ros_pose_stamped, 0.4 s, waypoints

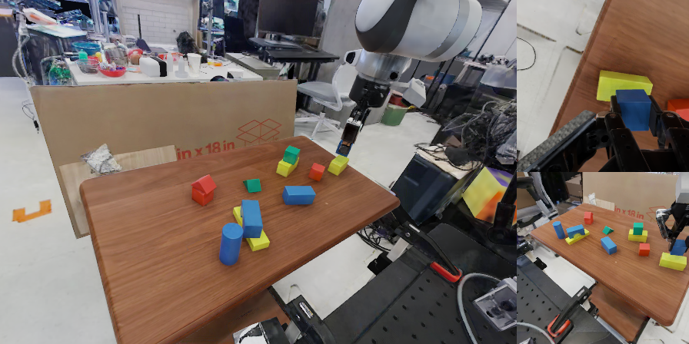R 584 -220 70, 1 0 -100, -45 89 0, 29. Camera 278 298 333, 63 -53 -57, -54 -82 17
pose: {position: {x: 0.5843, y: -0.2205, z: 0.0703}, orientation: {x: -0.233, y: 0.972, z: 0.000, w: 0.003}}
gripper: {position: 0.0287}

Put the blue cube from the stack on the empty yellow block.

pose: {position: {x: 0.5831, y: -0.2244, z: 0.0559}, orientation: {x: -0.232, y: 0.973, z: 0.000, w: 0.003}}
gripper: {position: 0.0003}
